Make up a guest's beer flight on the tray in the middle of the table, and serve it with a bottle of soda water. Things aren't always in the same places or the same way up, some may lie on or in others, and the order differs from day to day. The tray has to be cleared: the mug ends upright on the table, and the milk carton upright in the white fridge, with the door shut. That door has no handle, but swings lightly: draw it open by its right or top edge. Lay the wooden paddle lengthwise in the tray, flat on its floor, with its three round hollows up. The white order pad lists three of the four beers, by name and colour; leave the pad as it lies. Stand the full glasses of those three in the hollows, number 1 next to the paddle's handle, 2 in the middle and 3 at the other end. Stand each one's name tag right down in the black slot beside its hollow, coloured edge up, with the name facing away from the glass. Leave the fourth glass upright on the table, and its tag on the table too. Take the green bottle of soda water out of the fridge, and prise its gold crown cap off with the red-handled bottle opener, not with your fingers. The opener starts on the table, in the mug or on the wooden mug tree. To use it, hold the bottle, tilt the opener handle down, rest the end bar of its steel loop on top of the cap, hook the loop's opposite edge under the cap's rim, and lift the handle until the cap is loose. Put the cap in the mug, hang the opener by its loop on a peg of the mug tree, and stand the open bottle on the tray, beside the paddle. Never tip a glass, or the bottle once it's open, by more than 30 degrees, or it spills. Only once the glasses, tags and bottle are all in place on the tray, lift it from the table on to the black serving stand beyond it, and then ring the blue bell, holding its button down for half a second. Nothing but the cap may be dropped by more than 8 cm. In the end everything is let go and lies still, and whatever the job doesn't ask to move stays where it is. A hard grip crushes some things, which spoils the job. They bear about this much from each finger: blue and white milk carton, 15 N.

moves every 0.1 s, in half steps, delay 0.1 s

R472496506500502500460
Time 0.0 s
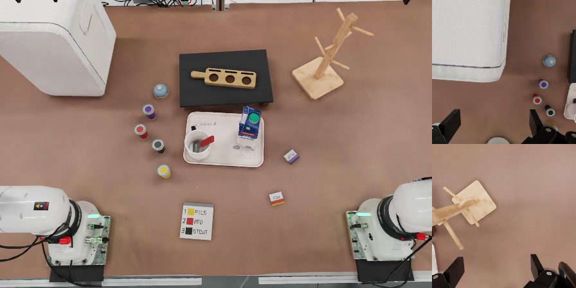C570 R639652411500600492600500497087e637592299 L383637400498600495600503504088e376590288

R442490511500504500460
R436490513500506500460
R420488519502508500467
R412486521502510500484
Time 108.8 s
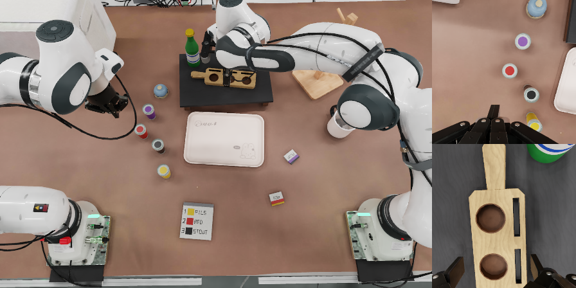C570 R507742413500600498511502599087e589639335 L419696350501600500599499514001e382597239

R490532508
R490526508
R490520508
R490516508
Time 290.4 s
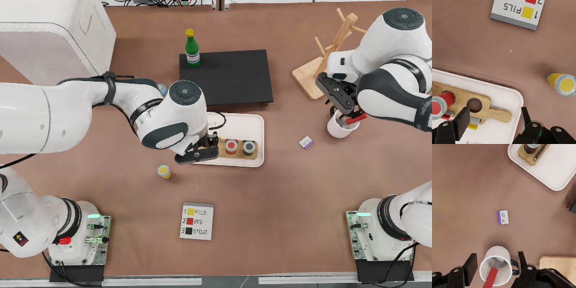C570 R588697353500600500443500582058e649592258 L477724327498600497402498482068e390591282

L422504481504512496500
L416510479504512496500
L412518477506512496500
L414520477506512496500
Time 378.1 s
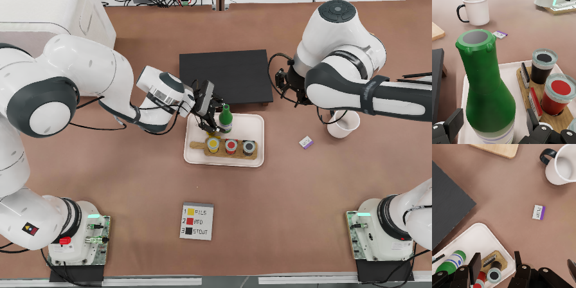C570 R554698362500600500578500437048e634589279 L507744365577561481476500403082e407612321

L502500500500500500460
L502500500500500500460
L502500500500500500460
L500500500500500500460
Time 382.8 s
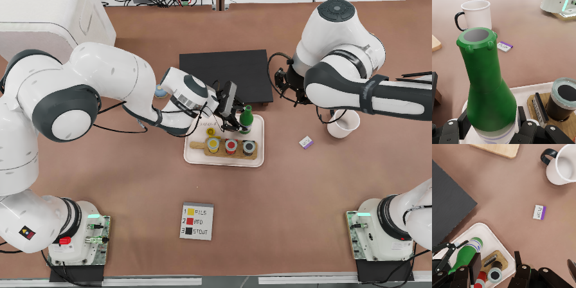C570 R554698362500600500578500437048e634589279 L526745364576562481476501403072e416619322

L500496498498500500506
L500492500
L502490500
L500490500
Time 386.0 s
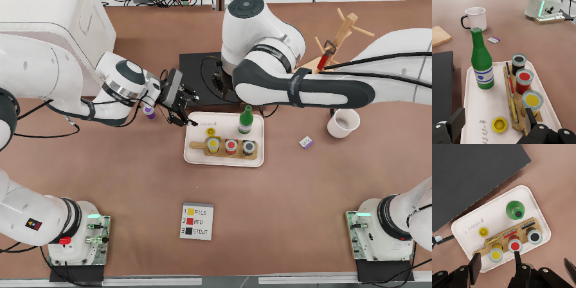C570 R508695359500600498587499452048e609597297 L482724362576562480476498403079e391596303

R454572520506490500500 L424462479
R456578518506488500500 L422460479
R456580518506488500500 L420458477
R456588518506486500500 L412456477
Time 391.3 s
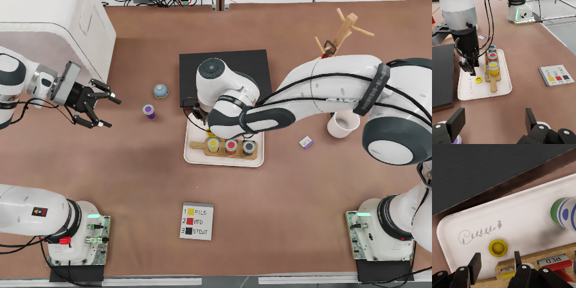C570 R491744362500600501595500468048e585618312 L420696349577561481476500403079e368591258

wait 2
R496522498
R492542496
R490546496
R486554500
R480556504
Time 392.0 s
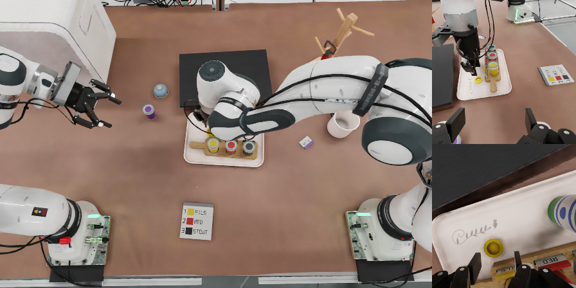C570 R493747360502600500595498468048e585619312 L420696348577561481476500403079e368591258

R480556508 L502500504
R478552508 L502498504
R478540510 L502498504
R478536512
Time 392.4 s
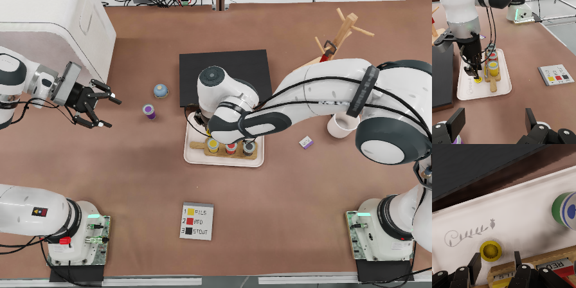C570 R493752359502600499595498468048e583621313 L420696349577561481476500403079e368590258

R478532514
R478532516
R480534516
R480538516
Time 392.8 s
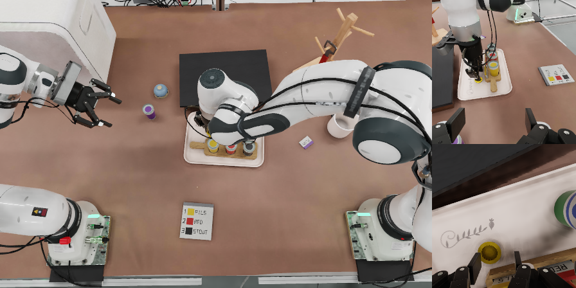C570 R493755359502600499595498469048e582622313 L420696349577561481476500403079e368590258

R478534516
R478528516
R478522516
R478518518
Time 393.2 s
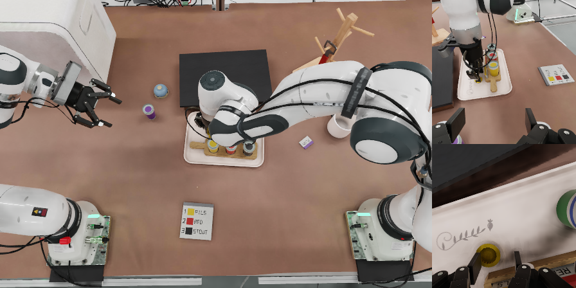C570 R493756359502600498595498469048e582623314 L420696349577561481476500403079e368590258

R478518518
R478518518
R480518514
R486516510
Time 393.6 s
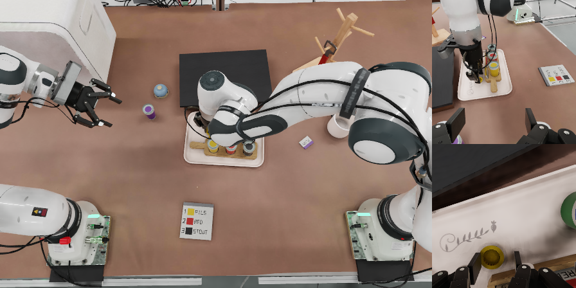C570 R491757360500600500595499468048e581624314 L420696349577561481476500403079e368590258

R492510506
R498502504
R500496502
R504496500
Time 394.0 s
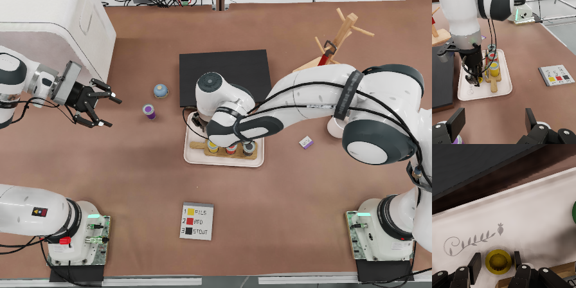C570 R489759361500600500595500468048e580626314 L420696349577561481476500403079e368590258

R504498498
R504498498
R504498498
R504498498
R504498498
R504498498
R504498498
R504498498
R504498498
R504498498
R504498498
R504498498
R504498498
R504498498498500500460
R504496498498500500460
R504496498498500500460
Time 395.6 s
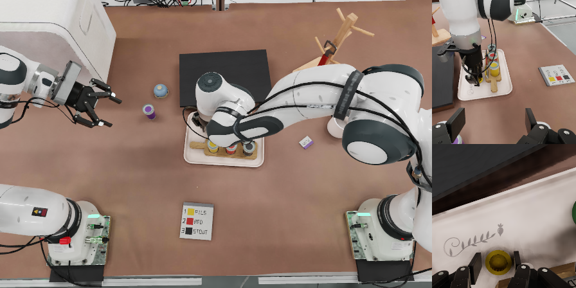C570 R489759361500600501595500468040e580626314 L420696349577561481476500403079e368590258

R506496496498500500466
R506494496498500500466
R504494496498500500466
R504494496
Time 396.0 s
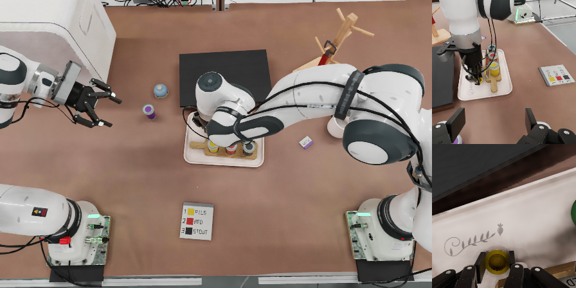C570 R490759361500600501595500468034e580626314 L420696349577561481476500403079e368590258

R504494498
R504494498
R504494498
R504494498
R502494498
R500496496
R498498496
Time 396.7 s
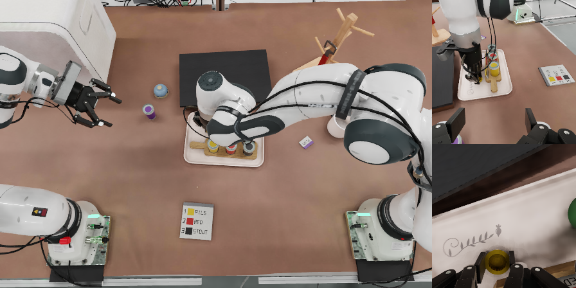C570 R490758361501600500595500467034e580625314 L420696349577561481476500403079e368590258

R498500496
R498502496
R498502496
R498502498
hold
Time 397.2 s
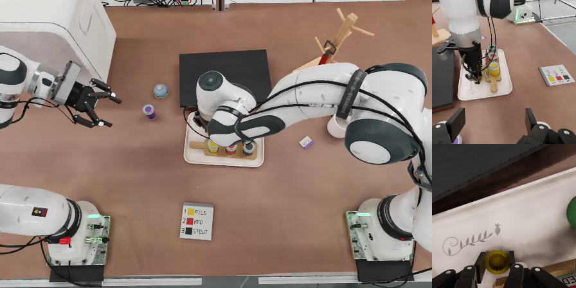C570 R491758361501600500595499468034e581625314 L420696349577561481476500403079e368590258

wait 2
R496474500
R496450500
R498420500
R500402500
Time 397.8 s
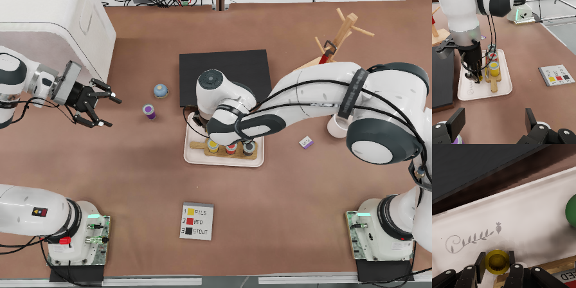C570 R490755361500600500594500467034e581623314 L420696349577561481476500403079e368590258

R508388500500496500490
R514382498500492500490
R526370498500484500490
R536358498500478500490
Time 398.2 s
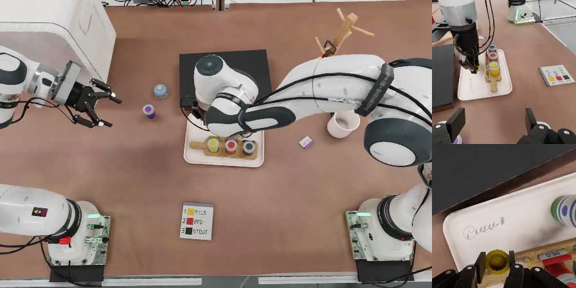C570 R490739361500600500595500469034e587616311 L420696349577561481476500403079e368590258

R542350498500474500490
R546344498500472500490
R546344498502472500490
R546346498502470500490
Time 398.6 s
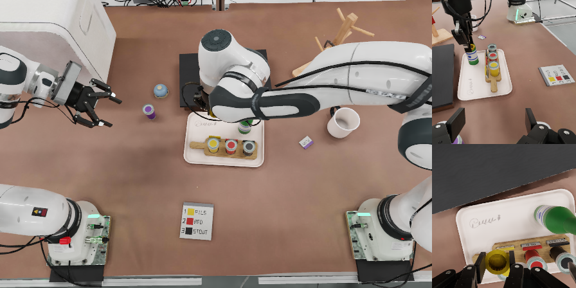C570 R496713361500600500599500484034e597606305 L420696349577561481476500403079e368590258

R564360499500468500490
R580370501500468500490
R592408503500470500490
R598442505500474502490
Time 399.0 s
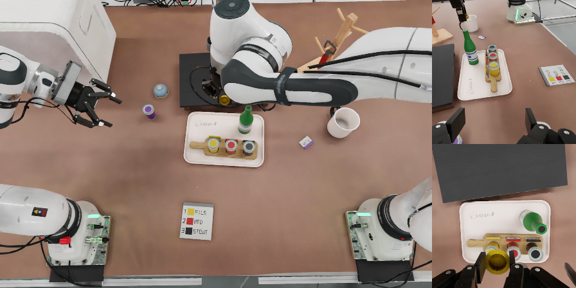C570 R504694361501600500600499499034e606599300 L420696349577561481476500403079e368590258

R600468503500478502490
R578486501502484500490
R578494503502486500490
R580496503502486502490
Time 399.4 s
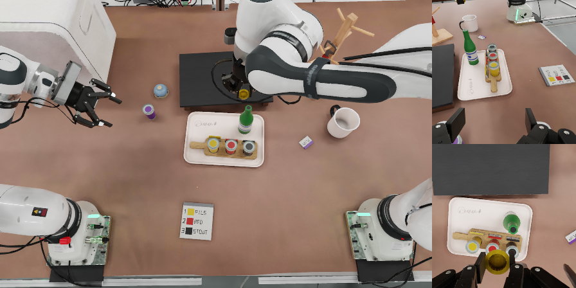C570 R520688361501600499599499511034e616593293 L420696349577561481476500403079e368590258

R588498507502484504490
R574496509502488504490
R576494511504488506490
R578492511504486506490
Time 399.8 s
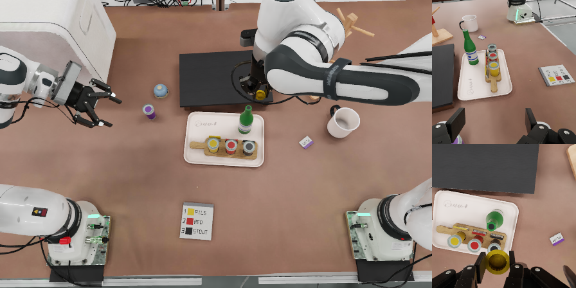C570 R531688361503600498598498518034e622591289 L420696349577561481476500403079e368590258

R586494511504484506490
R570494511504488506490
R572492511504488506490
R574492511504486506490
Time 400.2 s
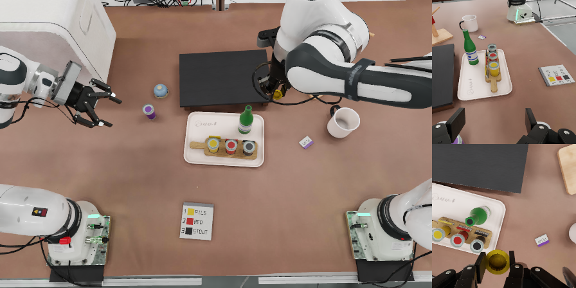C570 R543688361503600498597498526034e628590283 L420696349577561481476500403079e368590258

R582492513504484506490
R568492513504488506490
R572492513506488506490
R576490513506486506490
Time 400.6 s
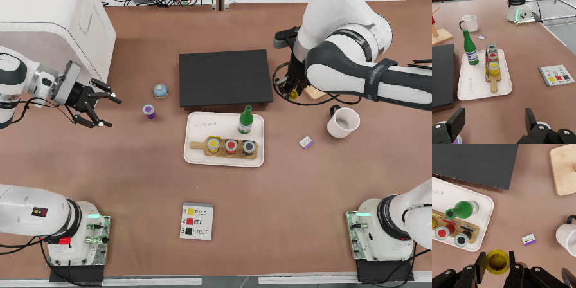C570 R556688361503600497594498533034e635589278 L420696349577561481476500403079e368590258

R586492515506484506490
R572490517506488506490
R576490517508488504490
R580490517508486504490
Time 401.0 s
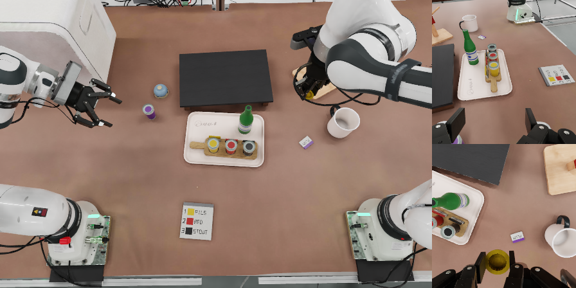C570 R567688361501600496592500539034e640589273 L420696349577561481476500403079e368590258

R590490519508482502490
R578490519508486502490
R584490519508486500490
R588490519508484500490
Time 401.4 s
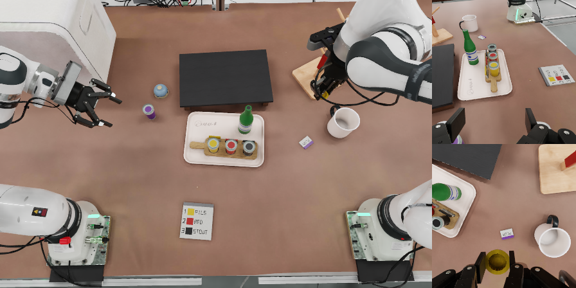C570 R578689362499600496589502546034e645590269 L420696349577561481476500403079e368590258

R598492519508482498490
R584492517508486498490
R584504515508484498490
R584514513506482498490
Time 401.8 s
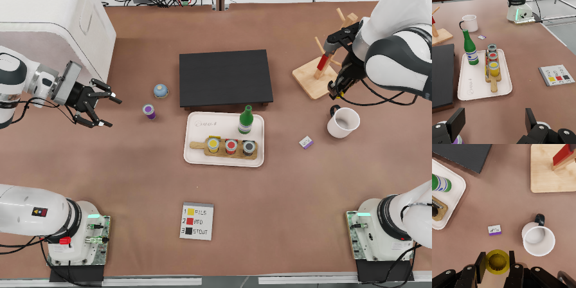C570 R591690362499600497585502553034e650591264 L420696349577561481476500403079e368590258

R592526513506478498490
R574522517508484500490
R562536519508484500490
R554550520510482500490
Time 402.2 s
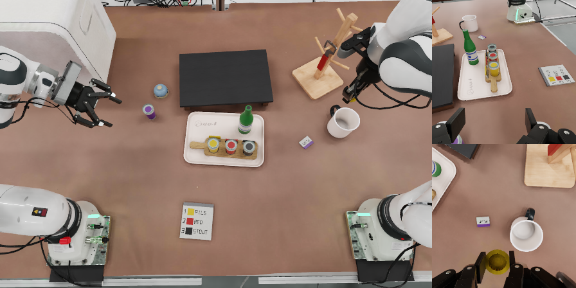C570 R601694362500600496580503560034e653592262 L420696349577561481476500403079e368590258

R554564520510480500490
R544554522510484500490
R540560522508484498490
R536566524508484498490
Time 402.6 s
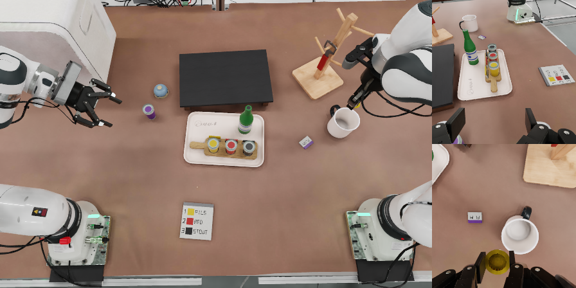C570 R608705361499600497574503567034e654592262 L420696349577561481476500403079e368590258

R536578528508482498490
R530568530506486496490
R532576530506486496490
R534580534504484494490
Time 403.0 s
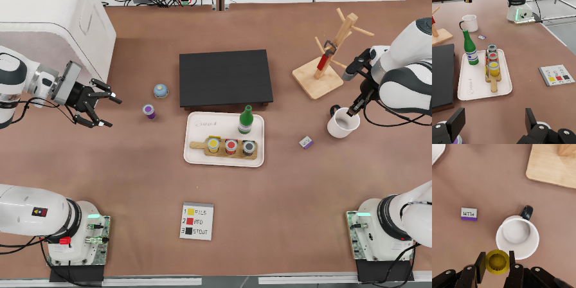C570 R611715360497600498569503572034e653592265 L420696349577561481476500403079e368590258

R538588534506482494490
R536596532504484494490
R532594532504486494490
R524572530504490494490
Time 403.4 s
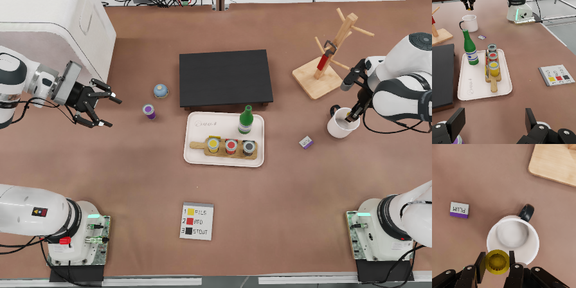C570 R615728361497600498564503577034e649590272 L420696349577561481476500403079e368590258

R516562532504494494490
R506552530504496496490
R502548530504496498490
R500540528
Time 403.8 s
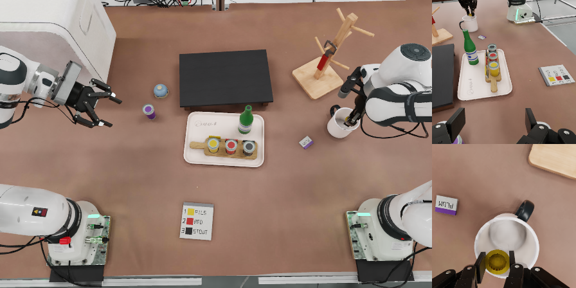C570 R617735361499600498562502578034e645590280 L420696349577561481476500403079e368590258

R500536526
R498530526
R498528526
R498526526
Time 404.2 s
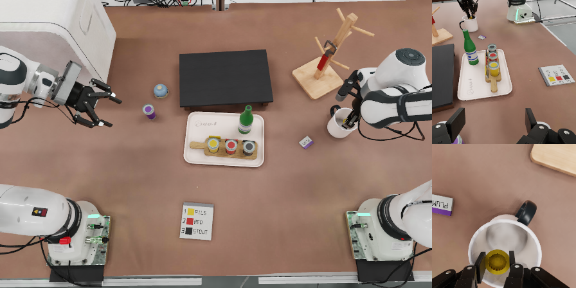C570 R617740361499600498561502579034e642590285 L420696349577561481476500403079e368590258

R500524524
R500526524
R500526524
R500522524
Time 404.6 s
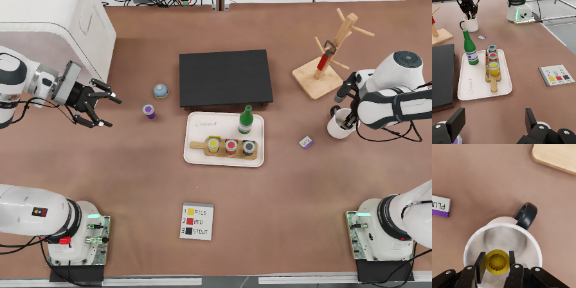C570 R617743362499600498561502579034e640590288 L420696349577561481476500403079e368590258

R500516524
R500510524
R500506524
R500504526
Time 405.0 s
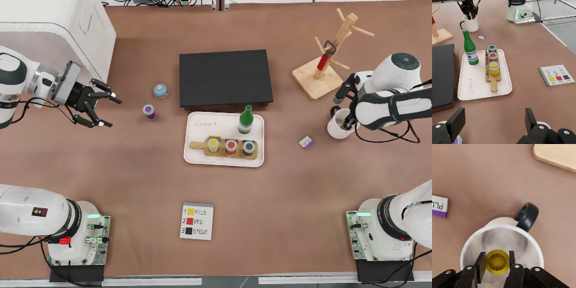C570 R617744361499600498561502579034e639590289 L420696349577561481476500403079e368590258

R500504526
R500504522
R500504518
R500504514
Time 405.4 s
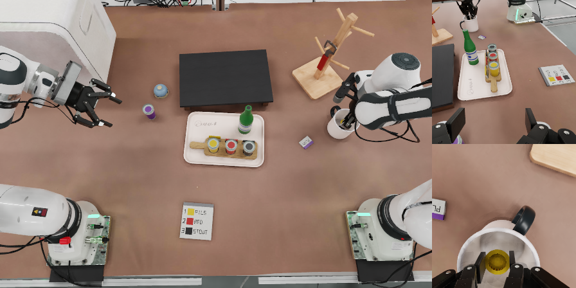C570 R617744363499600499561501579034e638590290 L420696349577561481476500403079e368590258

R500502508
hold
hold
hold
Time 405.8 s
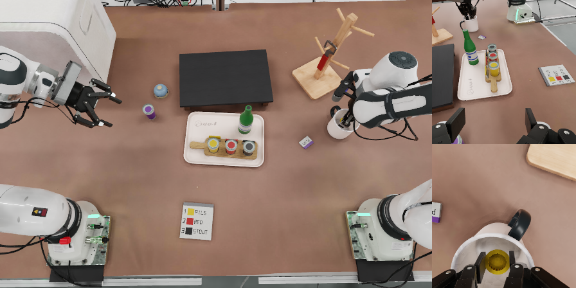C570 R617745365500600500561500579034e637590292 L420696349577561481476500403079e368590258

R500498498
R500498498
R500498498
R500498498
R500498498
R500498498
R500498498
R500498498
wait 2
R500498498
R500498498
R500498498500500500514 L512516500492488502460
R500498498500500500509 L526532502482476504460
R500470498500500500509 L540546502474466506460
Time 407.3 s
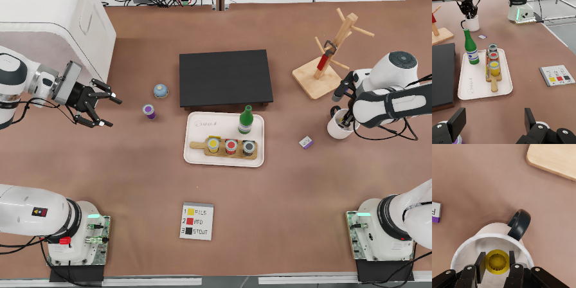C570 R617745365500600499561501579039e638590291 L421697350577561483481497402061e368590259

R498444496 L546556500468460506460
R494414498500502500500 L548558502466458508474
R492392498500506502500 L546560502466458506485
R492408500502508500500 L534546502474470504500
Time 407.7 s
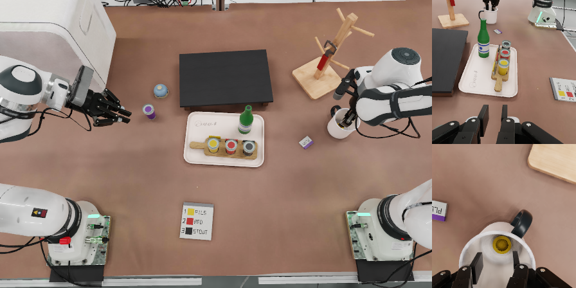C570 R616738365498600499560502580043e642590286 L428704350578562491503482402020e369590259

R476416502500516502500 L530542504476474504500
R460428504496522504500 L528542506476476504500
R446434505492528504500 L530544508476474504500
R428442507490534508500 L536550506474472504500
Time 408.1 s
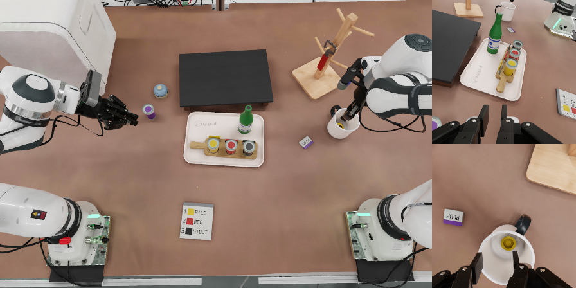C570 R611727365493600499566505575043e648590278 L432709350578563496517472406020e371590260

R412452507488536510500 L538554506472470506500
R412462505488534510500 L536550504474474506500
R406476499486536510500 L536552504474474506500
R404486497484538510500 L536552506474472504500
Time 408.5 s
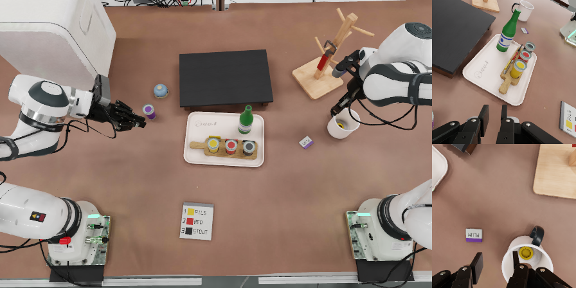C570 R600721366486599496575513565043e648590277 L436714351577564500531463412020e372589264

R410494497482536506500 L534550506474472504500
R410506495482536506476 L536552504474472504500
R408518497480536504476 L538552506474472504500
R410526497480534504478 L538548508474474504500
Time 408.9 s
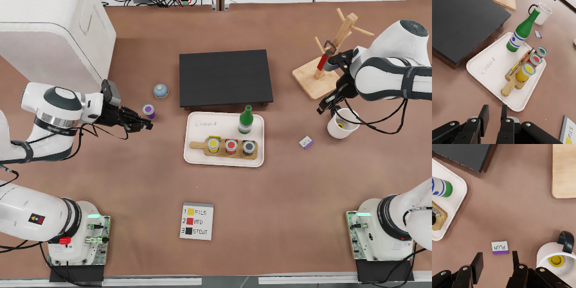C570 R587718364476597493583524550034e647590279 L440720351575566505544455423020e374589268

R408536497482534502495 L540548510474474504500
R406544497484536502500 L542548512474474504500
R404552493484536500500 L544550514474474504500
R430544497488526498500 L536540512480482504500
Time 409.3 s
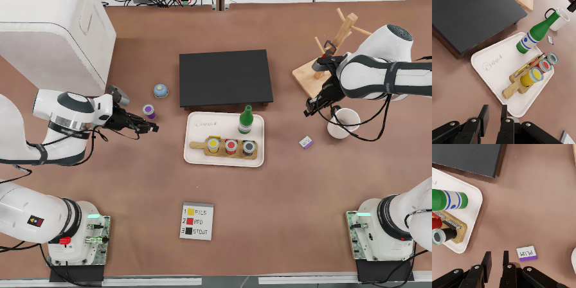C570 R572722361467594489588535532020e641590284 L444726351573568508557447438020e377589274

R432548495488526496500 L538542512480482504500
R430552493486528498500 L538542514480478504500
R418558489484532500500 L542546514478474504500
R416570483484530500500 L548554510474470504500
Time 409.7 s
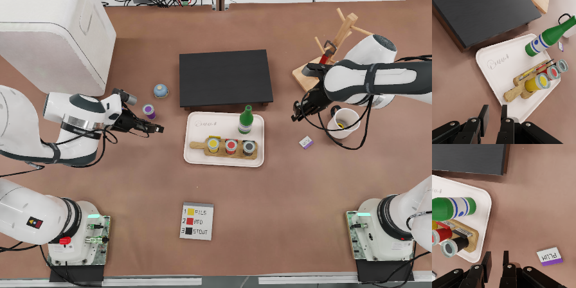C570 R563726358462592487590540519020e634590288 L448730352570570511565443450020e381589280

R420576483486528498500 L552558510472470504500
R434572487488522496500 L548556510474474504500
R444568491490518496500 L546556512474474506500
R452560496492514496500 L544554514476474504500
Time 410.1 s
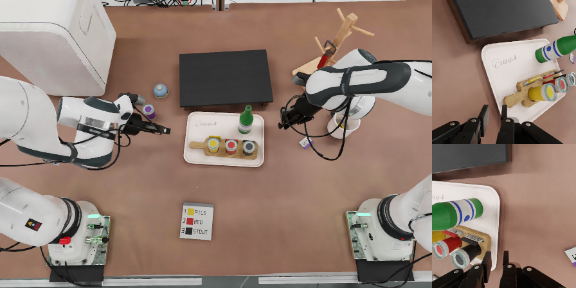C570 R554733355459590486591542505020e626591292 L452735352568573513572439465020e384590285

R460552498494510498500 L542550512478476504500
R466544500496508498500 L536544510482482504500
R470540500498506498500 L532540508484484504500
R474538498498504496500 L530536508486486502500
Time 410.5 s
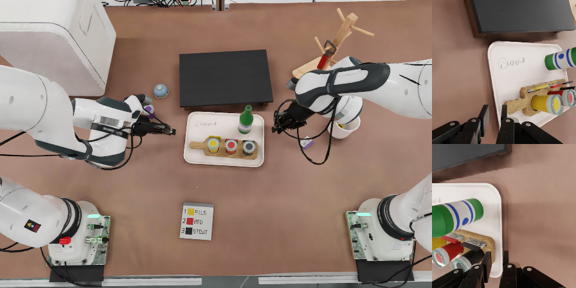C570 R550738353457589486590543498020e619593295 L456739353564575514576438480020e388592291

R474536498498504496500 L528534508488488502500
R476536498498504496500 L528532506488488502500
R478532498 L524530506490490502500
R478534498498502496500 L526528506490490502500
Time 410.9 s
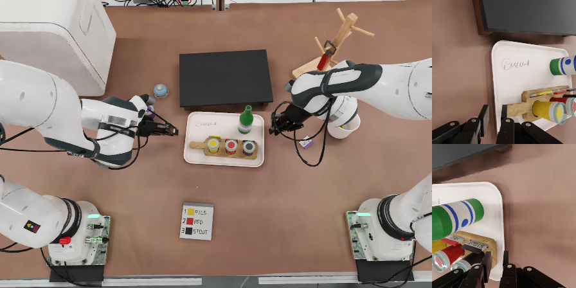C570 R548740352456589486590544495020e617594296 L458742353563577514578438488020e391593295

R478534498 L526528506490492500500
R480532500 L522526506492494500500
R484528500 L518524504494496500500
R486526502 L516520504
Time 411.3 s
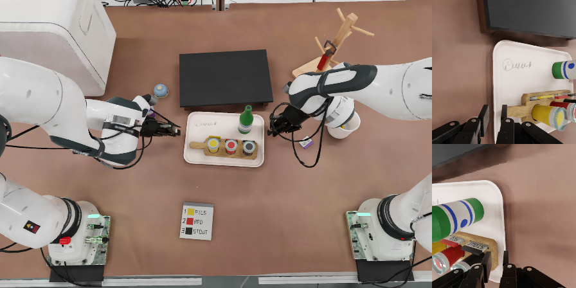C570 R546742352455588486590544494020e615595297 L459743354562577514578438493020e392594297

R488522502 L514518504
R488522502 L514516504
R488522500 L514516504
R490520500 L514516502
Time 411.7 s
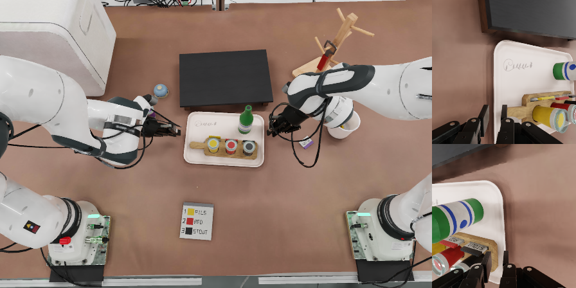C570 R546743352456589486590544494020e614595297 L460744354562577514578438494020e393594298

R492516500 L510512502
R496510502 L504508502
hold
R500496502 L498498502
